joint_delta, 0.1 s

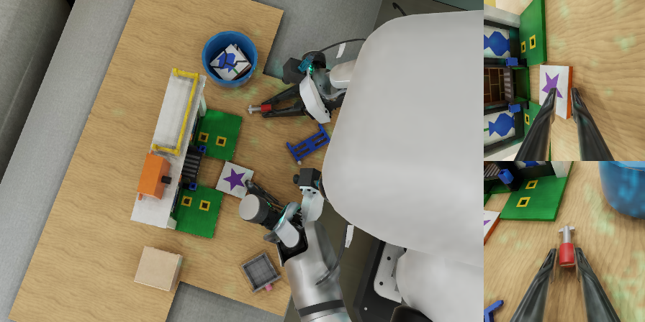R joints -3 -25 24 12 36 9 1, 248 -140 25, 77 43 -47, 33 -90 -28, 18. L joints -17 18 -58 5 39 -7 26, 223 2 34, 67 -45 -59, -68 -5 -74, 16. Camera 202 130 955, 6 -17 -98, -94 -34 0

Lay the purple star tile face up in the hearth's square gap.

R500500500500500500500501 L480496509522489493487501
